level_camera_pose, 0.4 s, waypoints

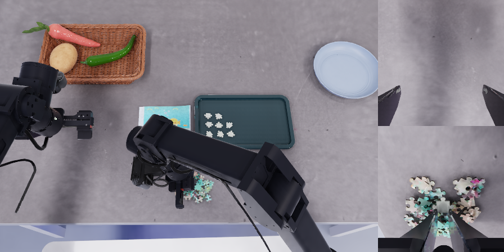R 15 827 221, 30 95 -10, 2 10 99, 12. L -275 709 308, 0 97 24, 100 0 1, 87. Camera 848, 1 91 41, 100 -1 0
R504707305530595490502510599012 L431677327500597524600500501087

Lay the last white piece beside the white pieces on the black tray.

R523703337526596487504513599010 L431677327499597524600500502088
